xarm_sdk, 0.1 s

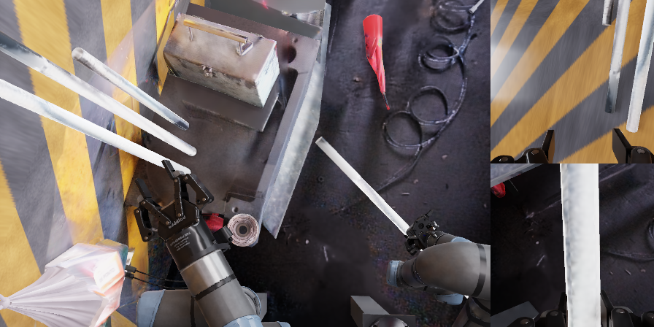R 338 -348 753, 18 29 -94, 74 -67 -6, 32. L 408 268 1718, 85 53 -3, -52 83 -20, 57. Camera 298 4 2526, 16 13 -98, 3 -99 -13
right.set_servo_cartesian([338.3, -348.2, 752.8, -176.1, -19.6, 46.6])
right.set_gripper_position(307)
left.set_servo_cartesian([408.3, 267.6, 1717.6, -97.5, 78.4, -65.5])
left.set_gripper_position(558)

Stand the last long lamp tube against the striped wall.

right.set_servo_cartesian([353.8, -307.8, 819.8, -176.8, -23.9, 49.0])
right.set_gripper_position(1)
left.set_servo_cartesian([408.5, 267.7, 1717.5, -97.5, 78.4, -65.5])
left.set_gripper_position(559)
